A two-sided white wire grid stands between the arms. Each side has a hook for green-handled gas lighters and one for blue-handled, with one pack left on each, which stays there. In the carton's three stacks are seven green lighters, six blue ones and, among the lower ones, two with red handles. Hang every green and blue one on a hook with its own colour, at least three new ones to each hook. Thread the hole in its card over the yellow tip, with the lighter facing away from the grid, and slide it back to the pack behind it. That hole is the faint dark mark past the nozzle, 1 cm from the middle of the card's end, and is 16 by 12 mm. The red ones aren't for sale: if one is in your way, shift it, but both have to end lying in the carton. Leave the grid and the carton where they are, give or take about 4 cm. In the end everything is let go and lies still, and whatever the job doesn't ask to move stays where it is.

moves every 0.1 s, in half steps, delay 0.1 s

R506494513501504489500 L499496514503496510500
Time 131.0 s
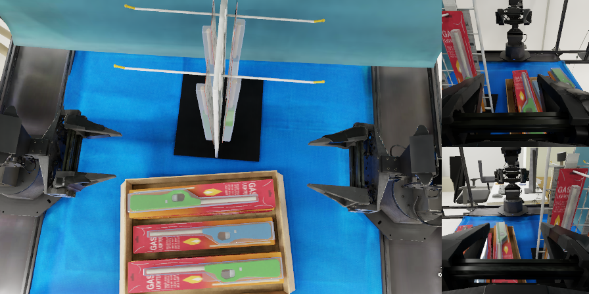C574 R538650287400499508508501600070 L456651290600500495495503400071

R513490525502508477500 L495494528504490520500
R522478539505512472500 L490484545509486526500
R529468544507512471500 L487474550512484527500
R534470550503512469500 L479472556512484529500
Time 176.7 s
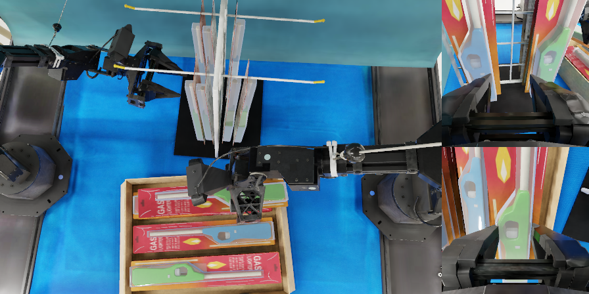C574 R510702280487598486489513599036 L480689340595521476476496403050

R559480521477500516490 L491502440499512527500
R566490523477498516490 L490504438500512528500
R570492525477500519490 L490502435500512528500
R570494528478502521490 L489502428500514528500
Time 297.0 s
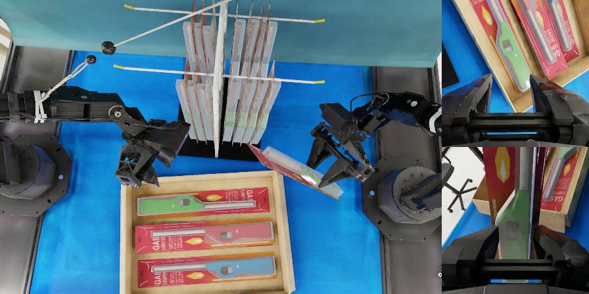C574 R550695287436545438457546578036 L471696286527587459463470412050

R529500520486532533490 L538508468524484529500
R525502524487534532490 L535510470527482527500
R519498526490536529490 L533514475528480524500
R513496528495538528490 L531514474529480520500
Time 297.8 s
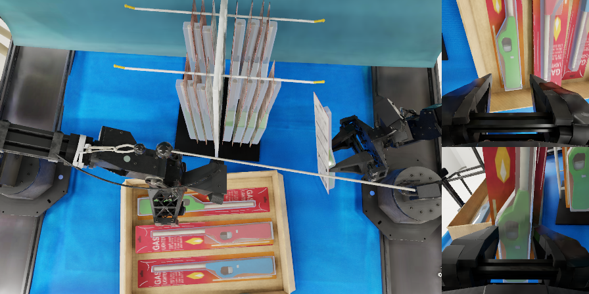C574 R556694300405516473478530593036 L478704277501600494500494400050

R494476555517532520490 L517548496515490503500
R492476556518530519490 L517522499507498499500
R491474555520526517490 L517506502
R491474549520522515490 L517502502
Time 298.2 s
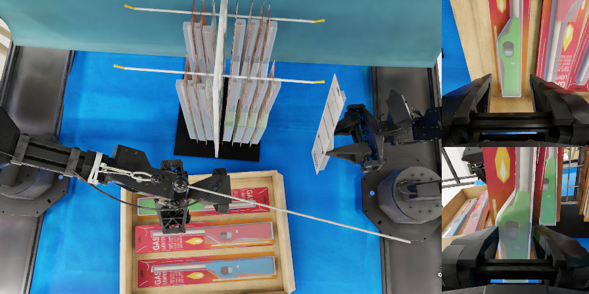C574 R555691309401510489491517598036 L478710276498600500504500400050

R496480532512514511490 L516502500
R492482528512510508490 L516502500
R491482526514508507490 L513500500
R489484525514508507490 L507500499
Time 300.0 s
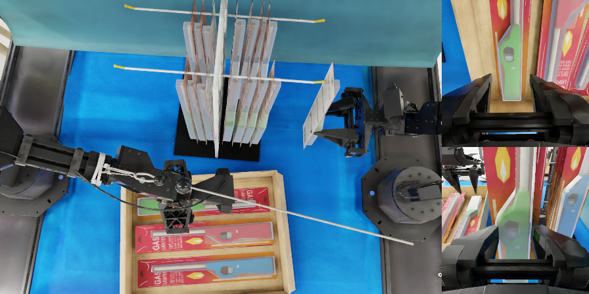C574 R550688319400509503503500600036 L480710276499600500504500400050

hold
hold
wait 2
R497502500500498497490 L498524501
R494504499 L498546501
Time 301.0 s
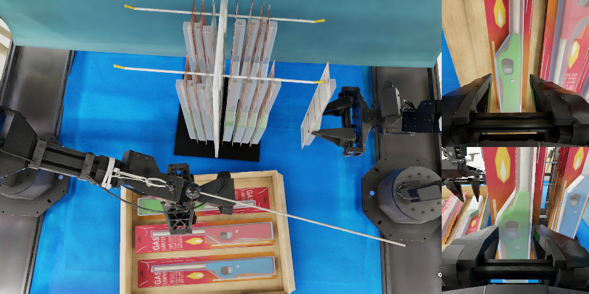C574 R549688319400510501501501600036 L481719276501600500504500400050

R495506504502500496490 L490542503
R494506502 L488542505
R495504504 L487538503
R494506505501500494490 L487532503
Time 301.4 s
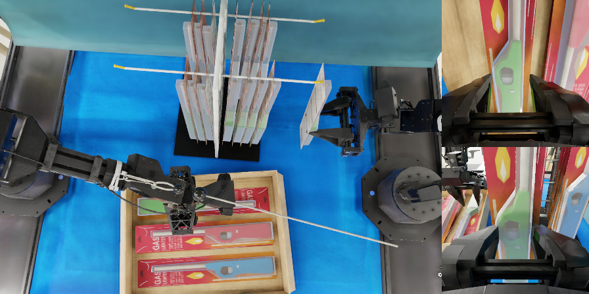C574 R548689319401511501501501600036 L481725276501600500504500400050

R491510505501498492490 L488526502
R493508504 L488518502
R491504502 L487512500
R488502502 L487508503
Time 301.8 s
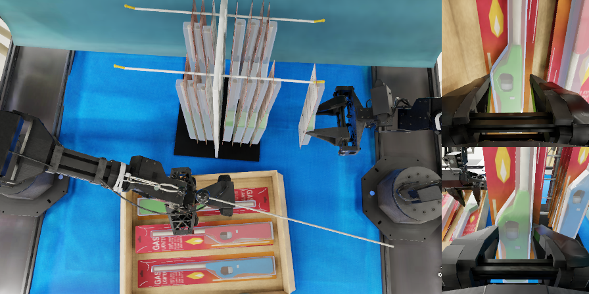C574 R546690320401514500500501600036 L482728276501600500504500400050

R484502503 L487508503
R487502503 L487508503
R491502502 L487508503
R497502503 L490506503
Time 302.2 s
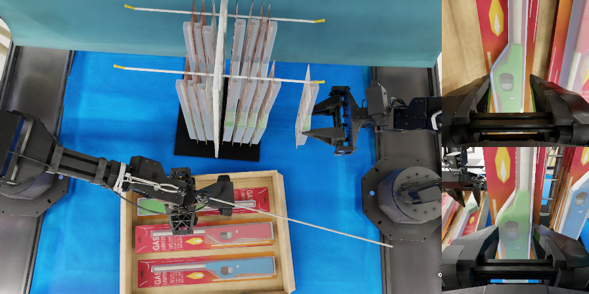C574 R544690320401515499499501600036 L481728276500600500504500400050

L494504502
hold
hold
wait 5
R470500502501504504490 L500500500500500500460
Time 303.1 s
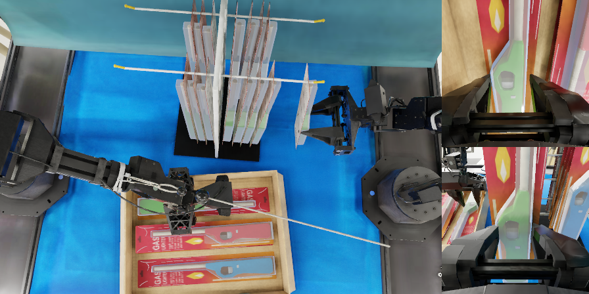C574 R544691320401515500500501600036 L480729276500600500504500400050

R440500503502508512490 L500500500500500500460
R451502497499504508490 L500500500500500500464
R449502498498504510490 L500500500500500500465
R443500506499508514490 L500500500500500500465
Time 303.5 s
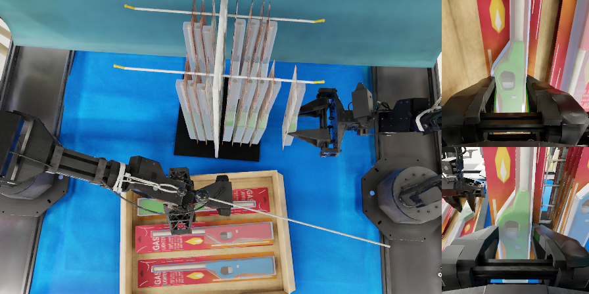C574 R536691320401511503503500600036 L480729276500600500504500400036

R432500500500508518490 L500470500
R431500498500506518490 L500440500
R456498500500504513490 L502442499
R477500501499502506490 L512426498
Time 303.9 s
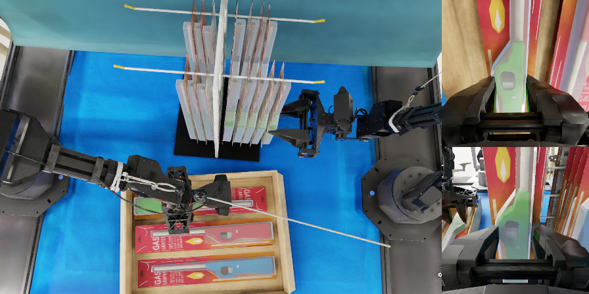C574 R525692321400502507507501600036 L478726277497600501504501400036

R488500502 L516412497498500494490
R490498501 L516408497498500494490
R493500498 L508406506489504491490
R496500495 L499406514481508487490
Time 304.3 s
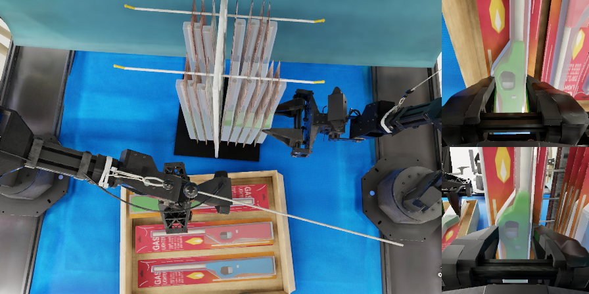C574 R523692322400500509509500600036 L478715276496600500503501400036

R498500494 L498420517483506489490
R499500496501500502515 L485442528476508486490
R499500496500500500515 L470456533469512484490
R520500493500498500513 L459460542464512478490
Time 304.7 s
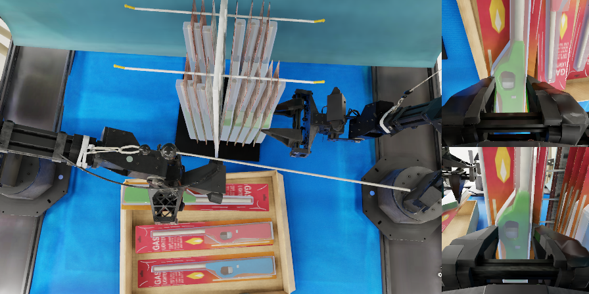C574 R522692322400500509509500600042 L475704279501599488494488401036

R543498492 L453464547464510475490
R569496495501500502521 L452472543467510473490
R584494498501504502521 L450480540468508472490
R569494495501502502511 L463486528476504478490
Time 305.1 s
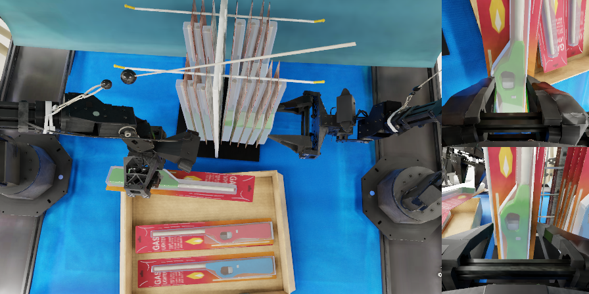C574 R529692321400500508508501600064 L466699287512594467482470406036

R562496493 L461486528478500474490
R559496490 L451488528474504469490
R543498492 L443490535475502464490
R523496494 L443492535474498462490
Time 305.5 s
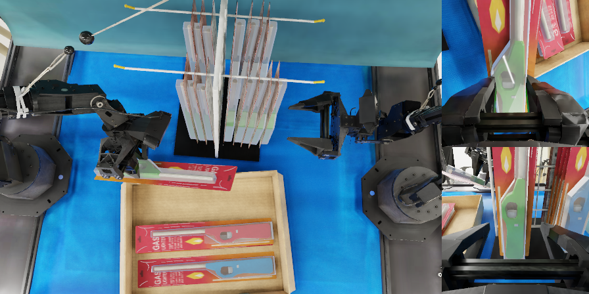C574 R540692321400499508508500600069 L457697292525585454470462412036

R508498491 L448494528475496461490
R505498493 L451494523475492461490
R505498493 L459494519477490460490
R506498495 L463492515478488458490
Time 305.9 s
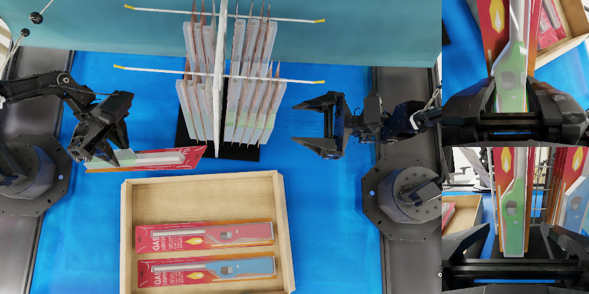C574 R541691320400499508508500600069 L447696298544571445461460417036

R505498496 L470492514481482459490
L476490515481480459490
L480490517484476462490
L484492518485474460490
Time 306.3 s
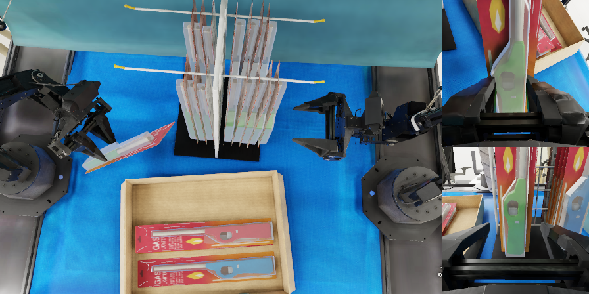C574 R541691320400499508508500600069 L440695301564553444458464417036

L488494520486472462490
L492494522488470463490
L498490525492468465490
L500488528492466465490
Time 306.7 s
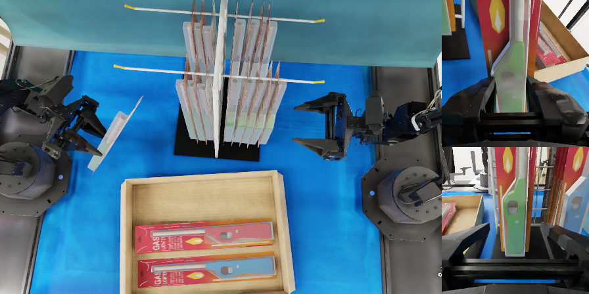C574 R541691320400499508508500600069 L438694306583533456464471411036

L504484536497466466490
L509480542501466467490
L514474545506468469490
L520470551510472468490
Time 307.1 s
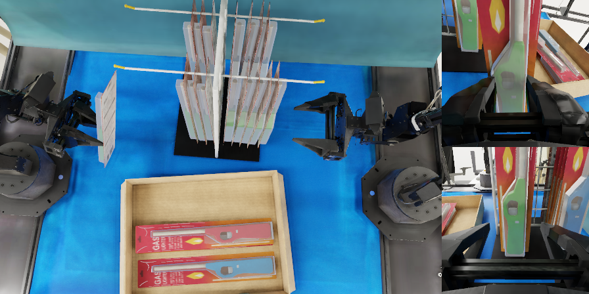C574 R541691320400499508508500600069 L438692312594519471475479405036

L521468553512476471490
L523468549514480476490
L517476533510486484490
L517480530510490487490
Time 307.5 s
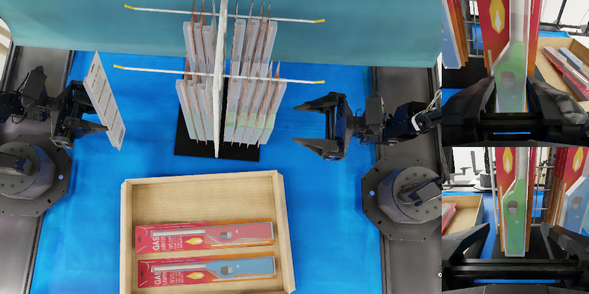C574 R541691320400499508508500600069 L441687320599508485486491401036

L519480529510492487490
L520480527511494488490
L514484523507494489490
L513492515503496495490
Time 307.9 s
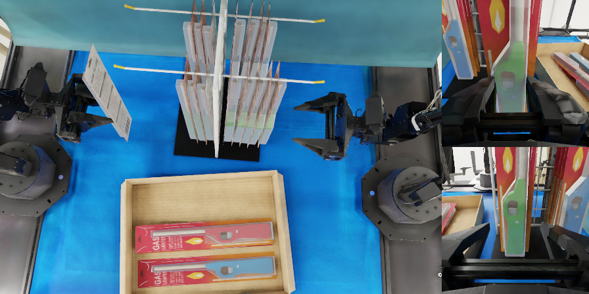C574 R541691320400499508508500600069 L444684324599503489490499401036

L516498510502498499490
L518502509501500502490
L518502509503500503490
L516502510503500503490
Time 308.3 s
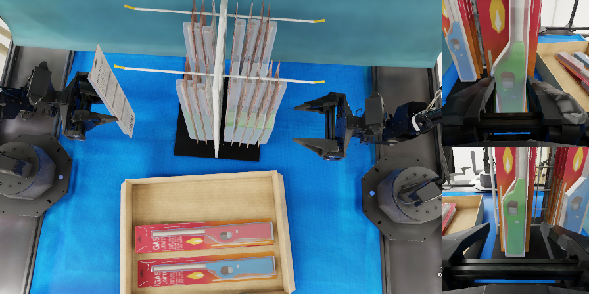C574 R541691320400499508508500600069 L447685325599505490490501401036

L515500508
L509496508
L505496506
L502494506
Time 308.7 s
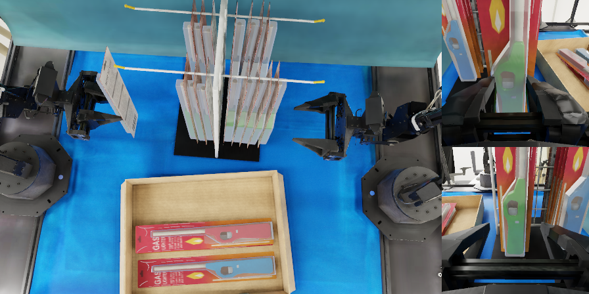C574 R541691320400499508508500600069 L449686325599507490489502401036

L502494506
L502494506
L502494506
L503496503
L501496504
L500498500
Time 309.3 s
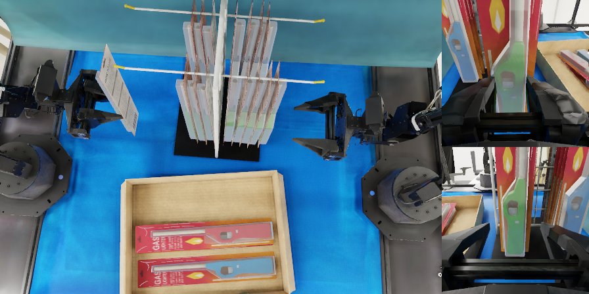C574 R541691320400499508508500600069 L449685326599506490490502401036

hold
hold
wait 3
L503502500501500504490
L506504501502502509490
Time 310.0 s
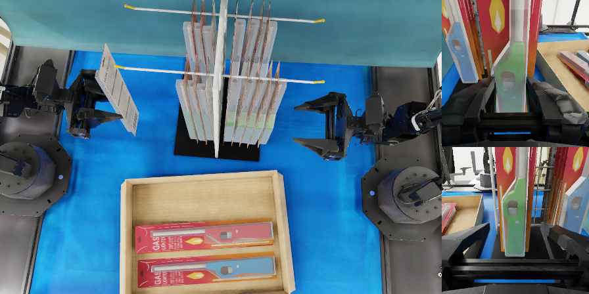C574 R541691320400499508508500600069 L449685326599506490490501401036

L508506501504502507490
L510504502505502506490
L511504504504502505490
L513504503504502505490
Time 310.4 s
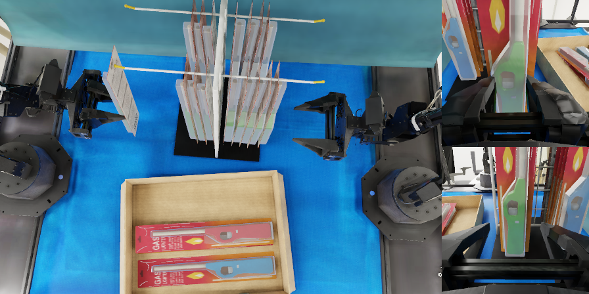C574 R541691320400499508508500600069 L450686326599510489489501401036

L514506504505500506490
L514510504504500507490
L510506502
L511500504
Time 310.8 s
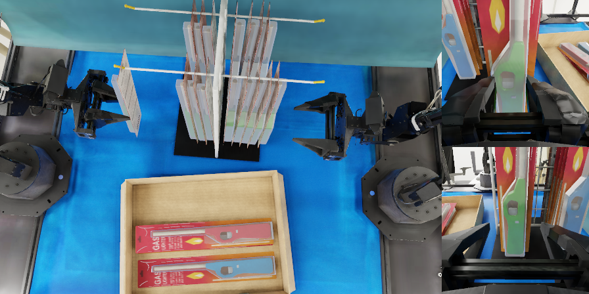C574 R541691320400499508508500600069 L452688326598514488488502401036

L514498504
L518498503
L515500503
L510500502
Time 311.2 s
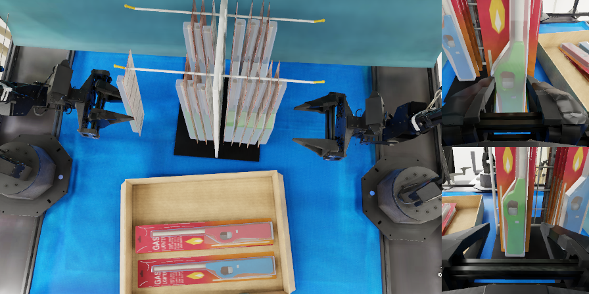C574 R541691320400499508508500600069 L454688326598514488488502401036

L505500503
L503500503
hold
hold
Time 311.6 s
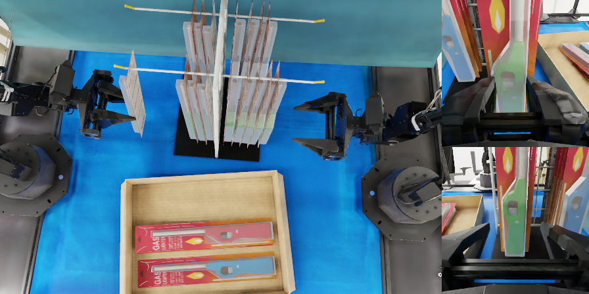C574 R541691320400499508508500600069 L455688325598514488488502401036

hold
hold
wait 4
L530500498499500496490
L560502494498498491490
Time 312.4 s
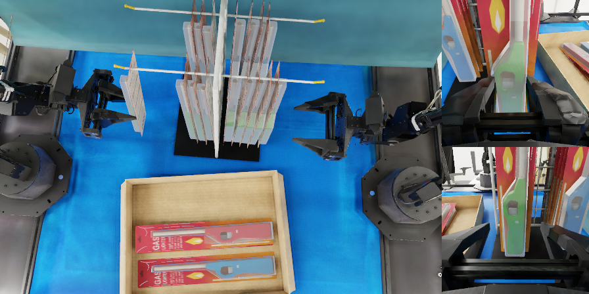C574 R541691320400499508508500600069 L456688326598514489488503401036

L566502492499500490490
L569504492499498490490
L574502498500494487490
L560500494500496487490
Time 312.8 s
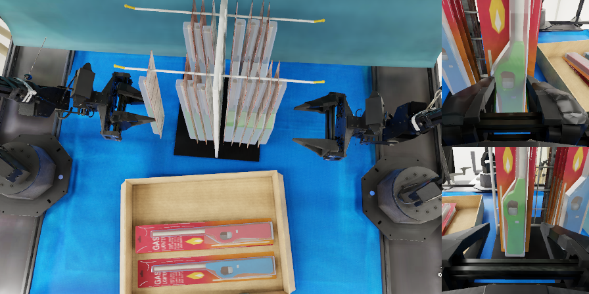C574 R541691320400499508508500600069 L469689325599507490490502401036

L560500494498496486490
L567498499499494483490
L554498496500496487490
L535498495501500494490
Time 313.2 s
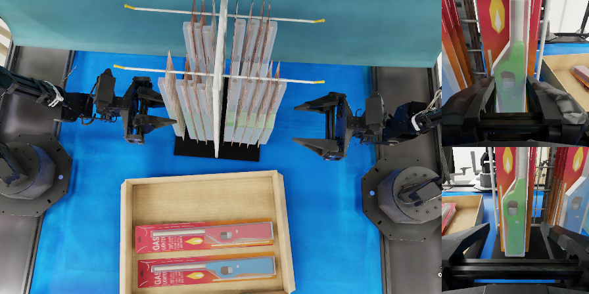C574 R541691320400499508508500600069 L479689324600500492492501400036

L513496503
L504496505
L500496503502498499515
L498496501502498499515
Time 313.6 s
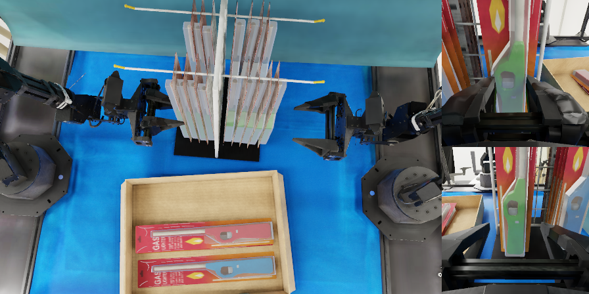C574 R541691320400499508508500600069 L482689323600499492492502400036

L498498501502500499513
hold
hold
hold
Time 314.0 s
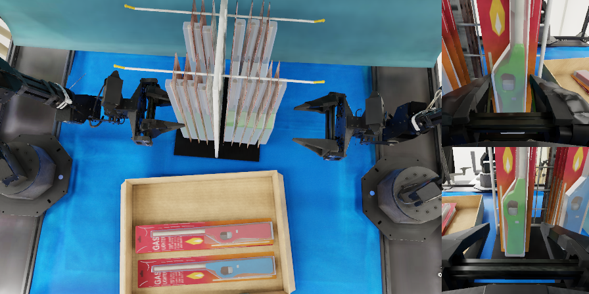C574 R541691320400499508508500600069 L482689323600498492492502400050

hold
L470500502
L440500503
L437500509
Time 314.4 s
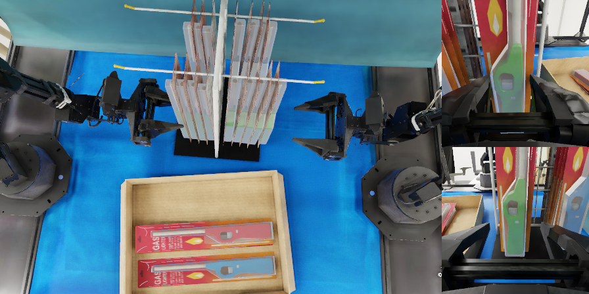C574 R541691320400499508508500600069 L480689323600498491491503400050

L445494484506510501500
L453494453513522503500
L466496435518532503500
L478498430521536503500
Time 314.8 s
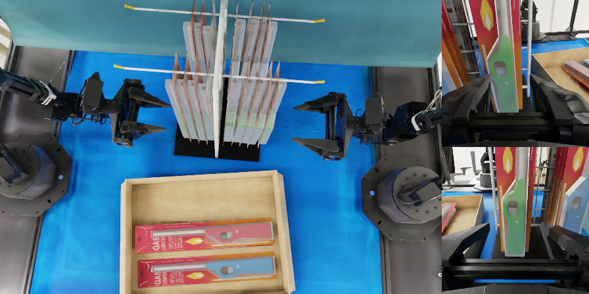C574 R541691320400499508508500600069 L471688319599499483483508402050

L487502428522536505500
L491504430522536505500
L497502427524538504500
L499502430525538502500
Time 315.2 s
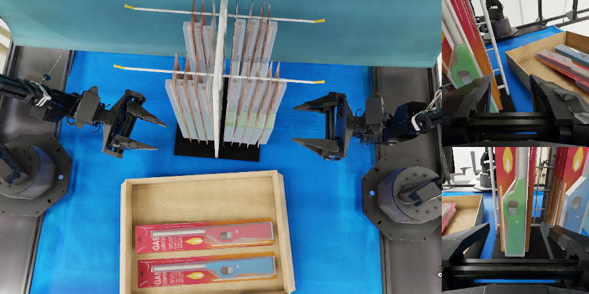C574 R541691320400499508508500600069 L468689307592505462462520410050

L504500434524538501500
L504502434524538501500
L506502435524538501500
L507502437524538501500
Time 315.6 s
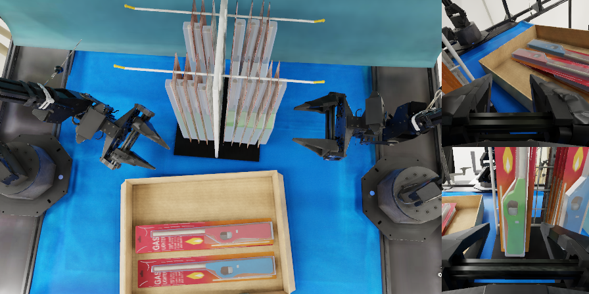C574 R541691320400499508508500600069 L468690294581512443442532425050

L508502438524536501500
L510500440526536499500
L510500440524536498500
L512502443523534499500
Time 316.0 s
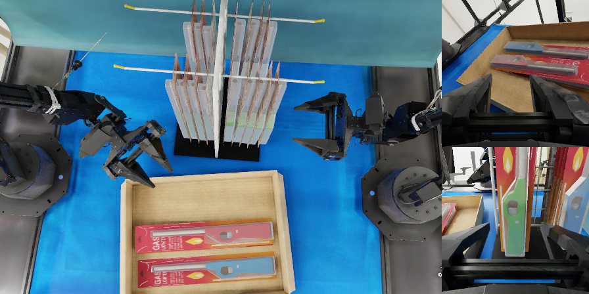C574 R541691320400499508508500600069 L469691281563523426426544450050

L514502442523534499500
L515500443524534498500
L516502445526534497500
L518502446526534497500
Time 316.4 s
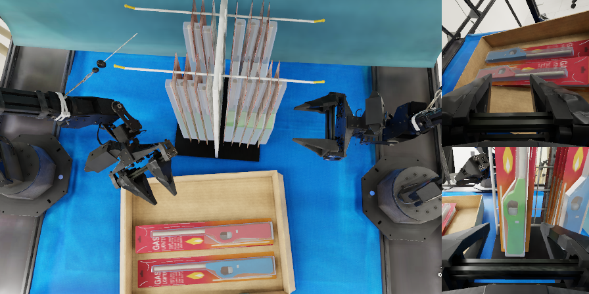C574 R541691320400499508508500600069 L470692271546534418418551475050

L519502448526534497500
L520504449526534497500
L524504454526532497500
L527504454525532495500
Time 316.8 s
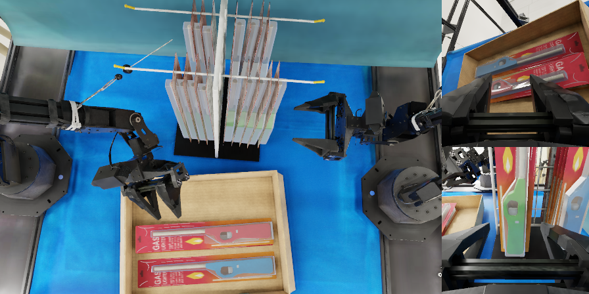C574 R541691320400499508508500600069 L471692263530545416417555499050

L531504459526532494500
L533502459526532494500
L536502462526530494500
L537502464525530492500
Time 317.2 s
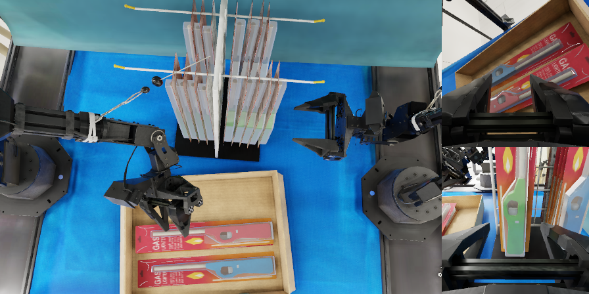C574 R541691320400499508508500600069 L476694255513559420423556529050

L538502468526530491500
L540502469528530493500
L542502470529530491500
L542500470528530490500
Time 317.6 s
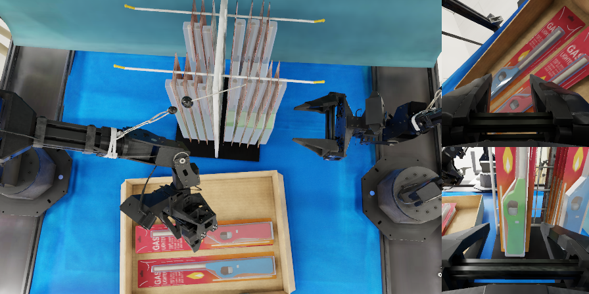C574 R541691320400499508508500600069 L481696250501570429432553551050

L542502473529528488500
L542502473529526488500
L542502473529526488500
L541500474531526487500
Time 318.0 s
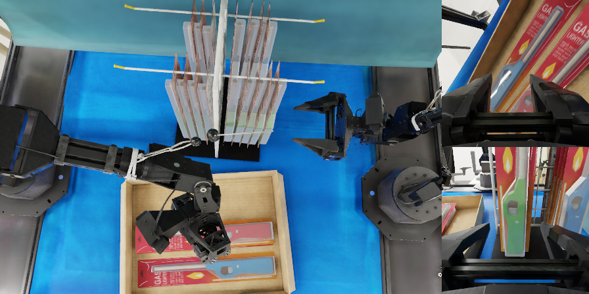C574 R541691320400499508508500600069 L487698246492584446449544574050

L540500477531526487500
L539500478530524486500
L537502479531524484500
L536502480531524484500
